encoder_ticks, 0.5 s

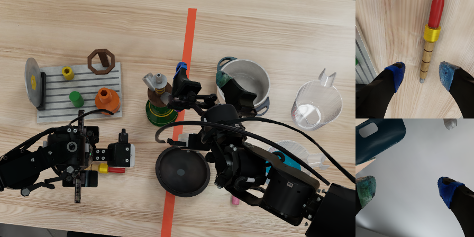R joints 40 40 -79 104 -80 34 -25, 367 -33 222, 88 36 -32, -16 84 52, 72. L joints -31 -48 70 98 -25 -26 64, 224 168 55, 13 5 -99, -98 -12 -14, 42. Camera 58 -32 897, 31 4 -95, 12 -99 0
2506,2508,1153,3231,1140,2436,1765,72,1697,1504,2847,3159,1759,1750,2771,42

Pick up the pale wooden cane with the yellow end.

2506,2508,1153,3231,1140,2436,1765,73,1691,1545,2868,3147,1753,1708,2856,40
